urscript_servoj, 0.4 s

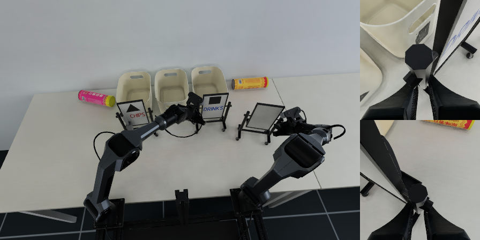R joints -58 98 -57 52 56 -107, 292 -505 144, 65 20 -74, 30 -96 0, 14. L joints -48 125 -100 3 28 1, 398 -129 135, 45 -46 -77, -72 -70 0, 13. Camera -152 -21 941, 55 -2 -84, -8 -100 -3
servoj([-1.0059, 1.7032, -0.9957, 0.9084, 0.9792, -1.8748]) # right
rq_move(222) # right
servoj([-0.8394, 2.1871, -1.7422, 0.0593, 0.4894, 0.0162]) # left
rq_move(224) # left

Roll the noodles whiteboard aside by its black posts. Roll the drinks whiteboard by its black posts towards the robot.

servoj([-1.0056, 1.7261, -1.0097, 0.8887, 0.9880, -1.8752]) # right
rq_move(255) # right
servoj([-0.8486, 2.2159, -1.7807, 0.0612, 0.5041, 0.0082]) # left
rq_move(255) # left
